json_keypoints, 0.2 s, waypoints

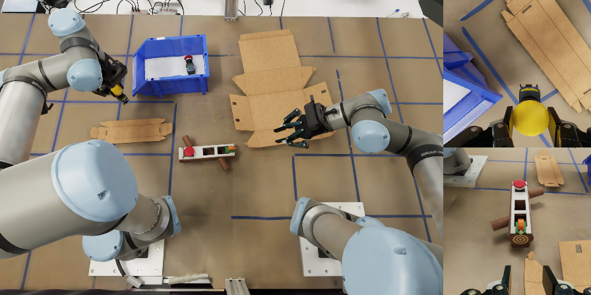R 328 -151 173, -7 76 -64, 100 9 0, 36. L 501 422 176, 0 -1 -100, -83 56 0, 39. Camera 28 52 959, 31 -1 -95, 0 -100 1
{"right": {"points": [336.8, -242.4, 250.5, 300.5, -153.3, 173.5, 356.0, -148.3, 173.3]}, "left": {"points": [500.9, 422.4, 295.7, 476.5, 438.2, 175.5, 525.4, 405.0, 175.8]}}

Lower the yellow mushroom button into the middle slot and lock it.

{"right": {"points": [335.8, -242.7, 249.8, 299.5, -153.1, 173.3, 355.6, -148.3, 173.1]}, "left": {"points": [442.3, 322.6, 302.8, 433.2, 325.8, 182.8, 451.9, 317.9, 182.9]}}
